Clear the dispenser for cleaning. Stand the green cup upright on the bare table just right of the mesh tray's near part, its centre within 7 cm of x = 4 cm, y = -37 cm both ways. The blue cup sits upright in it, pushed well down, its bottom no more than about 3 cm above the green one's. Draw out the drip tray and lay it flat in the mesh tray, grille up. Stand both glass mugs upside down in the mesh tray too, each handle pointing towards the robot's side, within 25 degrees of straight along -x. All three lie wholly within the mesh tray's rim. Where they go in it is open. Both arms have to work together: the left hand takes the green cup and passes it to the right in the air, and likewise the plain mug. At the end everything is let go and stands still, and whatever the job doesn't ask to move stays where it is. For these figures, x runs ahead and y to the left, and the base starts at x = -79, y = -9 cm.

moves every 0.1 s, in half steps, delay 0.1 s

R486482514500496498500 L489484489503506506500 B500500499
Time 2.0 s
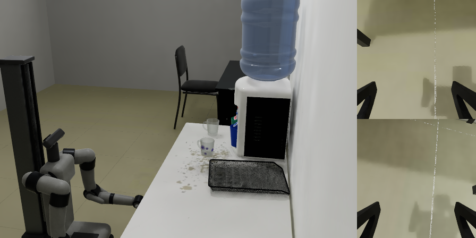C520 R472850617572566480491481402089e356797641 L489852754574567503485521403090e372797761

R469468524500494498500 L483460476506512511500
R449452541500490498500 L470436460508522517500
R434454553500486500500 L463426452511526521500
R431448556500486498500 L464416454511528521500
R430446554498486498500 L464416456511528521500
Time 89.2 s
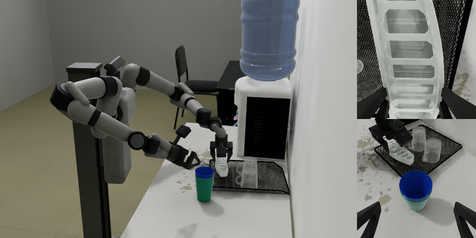C520 R511663591565551557566500425088e402595572 L548702655503600499401504510053e498636723

L502494482
L502498486
L503504488
L502506486500498500500
L502506486
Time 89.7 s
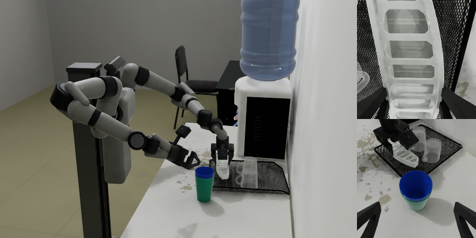C520 R511663590565551557566500425088e402595572 L549702651504600499401504509053e499635718

L502506486
L503506488
L503504490
L503500494
hold
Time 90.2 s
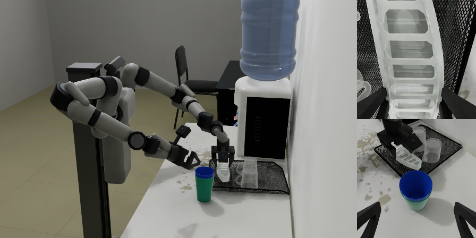C520 R511663591565551557566500425088e402595572 L549704648503600499400504509053e500637715

hold
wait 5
L500516502
L502534502
L498540502
L496534500
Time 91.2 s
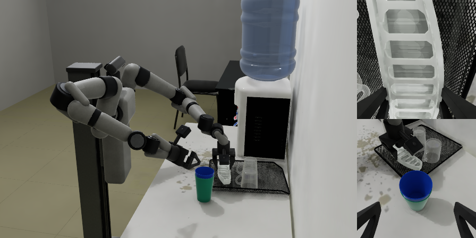C520 R511663591565551557566500425088e402595572 L550708649504600500400504507053e500639714

L498522496
L498516496
L500508496500500500514
L500502498500500500514
L498502498500502502510
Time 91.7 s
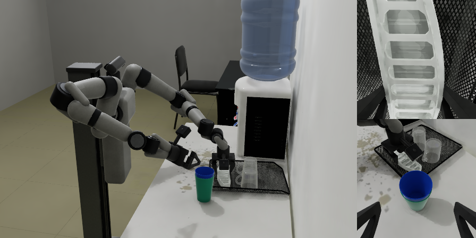C520 R511663591565551557566500425088e402595572 L550713648504600500400504507060e499642714

hold
hold
L496498498
hold
L498472498
L498448500
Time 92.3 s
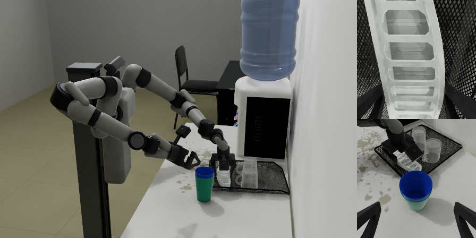C520 R511663591565551557566500425088e402595572 L550713648504600500400504508066e499641714

L495416509498500498500
L493400523
L491422547497498492507
L489450564497498488507
L484474570497498492500
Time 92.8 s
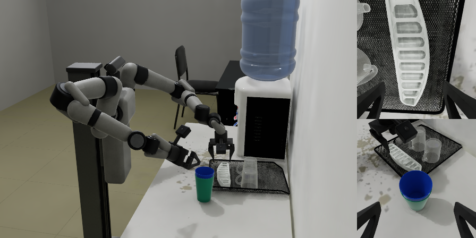C520 R511663590565551557566500425088e402595572 L548694652509600497401509511070e498631722

L484480574497496492506
L482476573495498491506
L486476570495498491500
L486478572497498490506
L482478571495500493506
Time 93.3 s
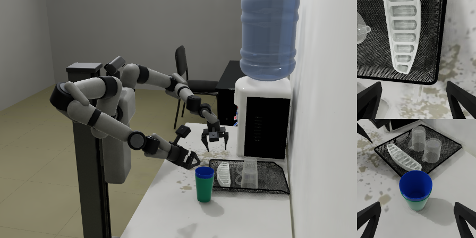C520 R511663590565551557566500425088e402595572 L544689669517598494402518510078e490628740

L482476569495500493500
L486480568497498490506e444464557
L482484556497500492506e449460546
L487482548497498494500
L490484537498500496500
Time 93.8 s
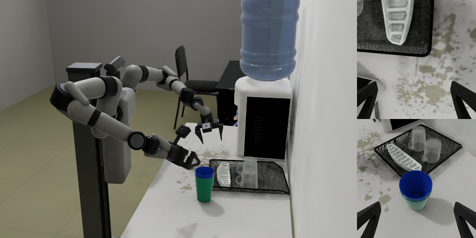C520 R511663590565551557566500425088e402595572 L539684683524597491404525510087e478622754

L493486529498500496500
L492496519
L493494513e484468504
L495492511500500498500e482462502
L502484520499498494500
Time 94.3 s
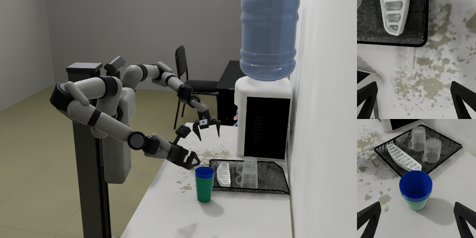C520 R511663590565551557566500425088e402595572 L537683688525596489404526510088e471618758

L506484521499498494500
L498490520
L493490511498500498500
L495492507e484470498
L498494502e491472495
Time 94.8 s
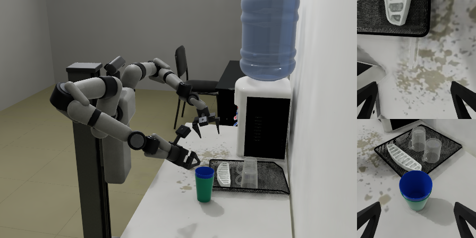C520 R511663590565551557566500425088e402595572 L537681692528595488405529509088e467613759

L504490504
L510486499
L504492500
L504494500
L502494500
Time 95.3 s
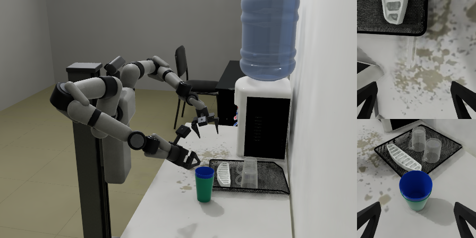C520 R511663590565551557566500425088e402595572 L537681693528595489405529509088e466610759

L502496500
hold
hold
hold
hold
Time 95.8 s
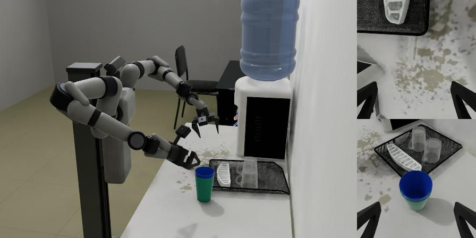C520 R511663590565551557566500425088e402595572 L537681693529595489405530509088e466610759

hold
hold
hold
hold
hold
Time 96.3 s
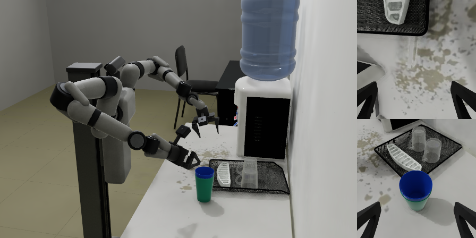C520 R511663590565551557566500425088e402595572 L537681693529595489405530509088e466610759

hold
hold
hold
hold
hold
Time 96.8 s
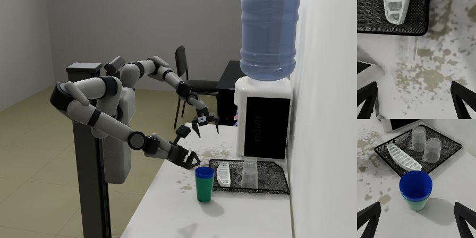C520 R511663590565551557566500425088e402595572 L537681693529595489405530509088e466610759

done
